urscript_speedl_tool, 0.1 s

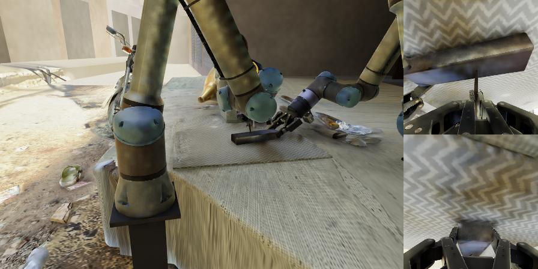R 298 322 994, -71 67 -23, 30 0 -95, 57. L 193 281 996, -3 65 76, -100 -1 -3, 8. Camera 369, 0 31 95, 100 0 0

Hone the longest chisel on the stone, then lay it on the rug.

speedl(in_tool([0.000, 0.000, 0.000, 0.00, 0.00, 0.00]), a=5) # right
rq_move(204) # right
speedl(in_tool([0.010, 0.058, -0.010, 0.00, -0.04, 0.00]), a=5) # left
rq_move(255) # left
